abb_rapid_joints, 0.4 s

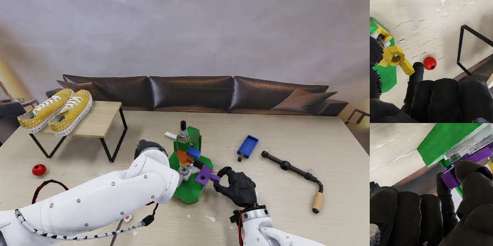R joints -68 -48 11 -81 -1 2 -64, 448 -118 73, 44 86 -26, -89 45 0, 14, tips -37 -137 192, -18 -152 190, -42 -128 96, -29 -131 86, -8 -124 83. L joints 52 -62 -22 -103 92 42 -74, 457 102 120, 0 2 -100, 94 35 0, 46, tips -26 120 204, -17 176 191, -28 134 93, -16 135 89, 2 128 78. Camera 83 -17 686, 72 1 -69, 1 -100 -1
T_ROB_R: MoveAbsJ [-68.2,-47.5,10.9,-81.2,-1.1,2.2,-63.6], vmax, fine, tool0;
T_ROB_R: g_MoveTo 14.2;
T_ROB_R: Set_thumb [-36.8,-136.6,192.3];
T_ROB_R: Set_index [-18.0,-151.6,190.3];
T_ROB_R: Set_middle [-42.2,-128.0,96.2];
T_ROB_R: Set_ring [-28.7,-131.2,86.3];
T_ROB_R: Set_little [-8.1,-123.9,83.5];
T_ROB_L: MoveAbsJ [52.1,-62.2,-21.6,-102.9,92.4,42.0,-73.5], vmax, fine, tool0;
T_ROB_L: g_MoveTo 46.5;
T_ROB_L: Set_thumb [-26.5,120.1,204.2];
T_ROB_L: Set_index [-16.6,176.1,190.6];
T_ROB_L: Set_middle [-28.0,133.6,93.1];
T_ROB_L: Set_ring [-15.9,135.1,89.2];
T_ROB_L: Set_little [2.2,127.8,77.7];

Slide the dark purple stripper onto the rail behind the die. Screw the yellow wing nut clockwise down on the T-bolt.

T_ROB_R: MoveAbsJ [-68.1,-47.4,11.1,-81.4,-0.9,2.2,-63.7], vmax, fine, tool0;
T_ROB_R: g_MoveTo 0.0;
T_ROB_R: Set_thumb [-36.9,-136.9,192.2];
T_ROB_R: Set_ring [-28.8,-131.3,86.2];
T_ROB_L: MoveAbsJ [53.4,-65.8,-23.0,-99.7,95.2,42.5,-74.6], vmax, fine, tool0;
T_ROB_L: g_MoveTo 0.0;
T_ROB_L: Set_thumb [-26.6,120.1,204.2];
T_ROB_L: Set_index [-16.6,176.2,190.6];
T_ROB_L: Set_middle [-28.4,133.9,92.9];
T_ROB_L: Set_ring [-16.0,135.2,89.2];
